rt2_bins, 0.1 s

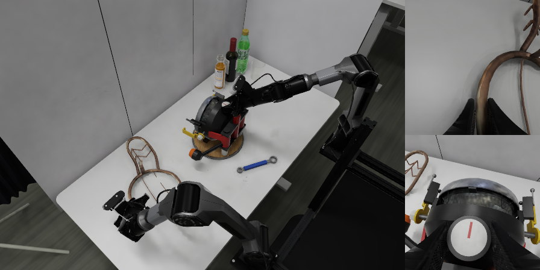R 386 -12 224, 74 29 -60, 34 -94 -3, 42. L 435 447 36, 62 -37 -69, -15 -92 36, 13. Camera -79 637 1054, 41 -46 -79, -74 -67 0

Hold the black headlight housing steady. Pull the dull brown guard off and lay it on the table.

0 128 129 128 128 127 113 190 128 128 128 129 128 127 255
